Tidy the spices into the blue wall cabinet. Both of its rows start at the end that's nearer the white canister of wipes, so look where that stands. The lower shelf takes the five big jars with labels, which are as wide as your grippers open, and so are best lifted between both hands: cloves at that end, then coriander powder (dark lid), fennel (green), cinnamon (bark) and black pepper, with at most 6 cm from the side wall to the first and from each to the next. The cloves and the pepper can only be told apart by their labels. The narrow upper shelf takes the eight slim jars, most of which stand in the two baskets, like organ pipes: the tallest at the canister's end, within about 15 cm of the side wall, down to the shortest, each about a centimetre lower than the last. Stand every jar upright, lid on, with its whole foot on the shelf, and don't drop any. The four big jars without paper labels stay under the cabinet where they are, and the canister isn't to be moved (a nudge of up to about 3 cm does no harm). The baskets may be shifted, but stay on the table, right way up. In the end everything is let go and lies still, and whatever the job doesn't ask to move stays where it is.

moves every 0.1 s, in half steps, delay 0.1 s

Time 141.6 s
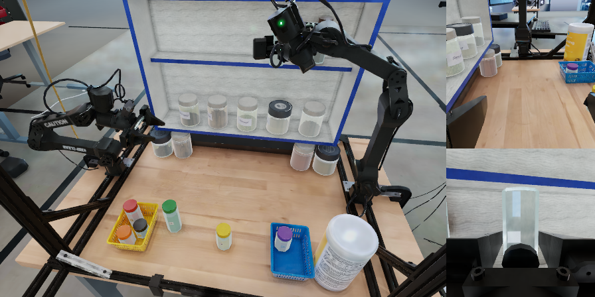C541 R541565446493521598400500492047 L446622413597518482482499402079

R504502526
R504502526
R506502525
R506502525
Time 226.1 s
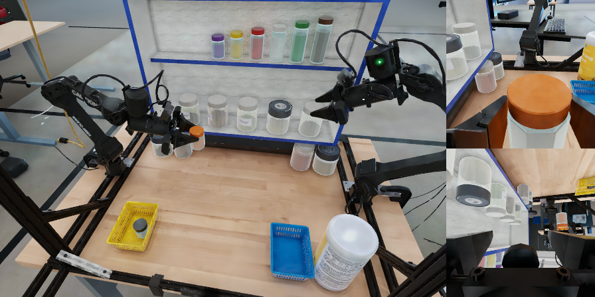C541 R565599408422550538456500410080 L480614401597522497497500400044

L490440578500460498490
L490438577500462498490
L490438578498460498490
L492436580498460498490
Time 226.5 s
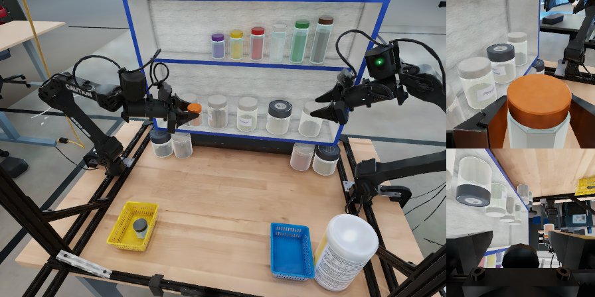C541 R565599408422550538456500410080 L478602416595522524524501403044

L494438578498462498490
L494440578500462498490
L494438578497462496490
L496438578498460498490
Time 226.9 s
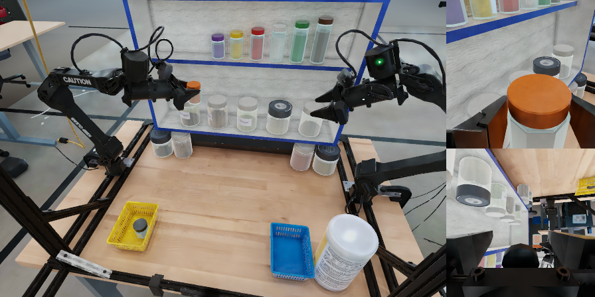C541 R565599408422550538456500410080 L477591432585522548549501413044

L496440578498460498490
L496440578500462498490
L496438578500462498490
L496438576500462498490
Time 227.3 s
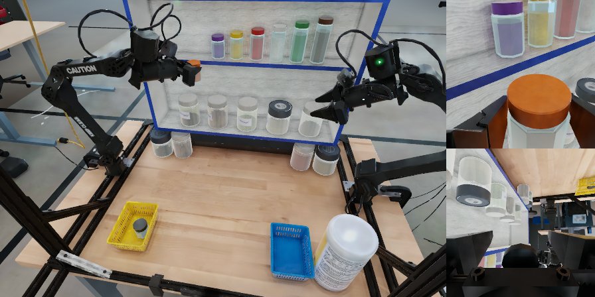C541 R565599408422550538456500410080 L477580447569522569571501429044

L498440575500460498490
L498440577500460498490
L496440578500460498490
L497460545500478498490
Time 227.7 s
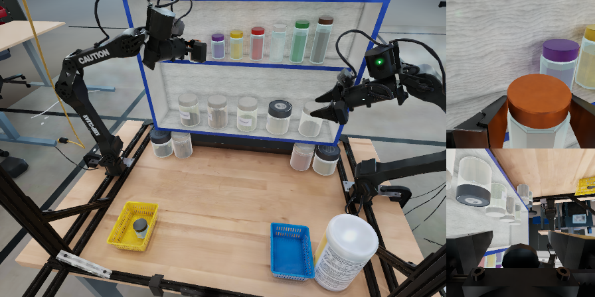C541 R565599408422550538456500410080 L477569463548522585587501451044

L496484515500492498490
hold
hold
L498496500
